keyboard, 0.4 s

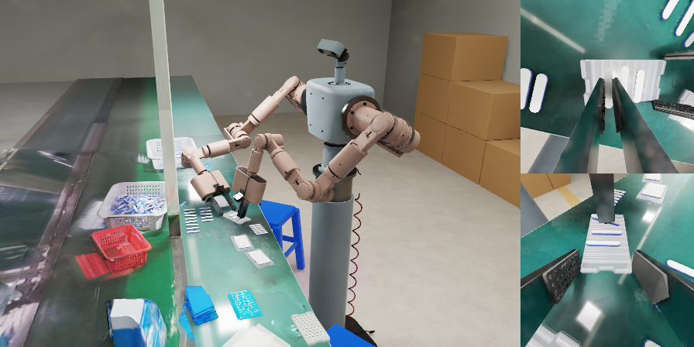R -139 833 1833, 55 61 -57, -71 -1 -70, 64. L -77 825 1772, -24 97 6, -68 -21 70, 8. Camera 851, 0 34 94, 100 0 0

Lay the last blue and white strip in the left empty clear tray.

R> x3 L> f1 i1 z11
